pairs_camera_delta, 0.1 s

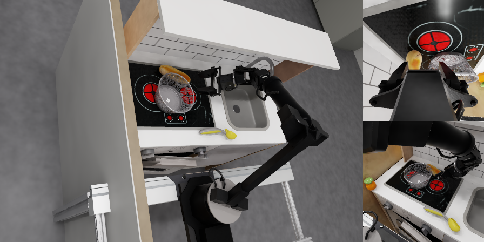R 64 -116 897, -94 7 33, -8 91 -40, 49. Camera 697, 52 -34 -79

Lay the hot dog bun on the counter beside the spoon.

position x=-4 y=-9 z=+2 rotation rx=-0.2 ry=-2.3 rz=+0.9 grip=+1
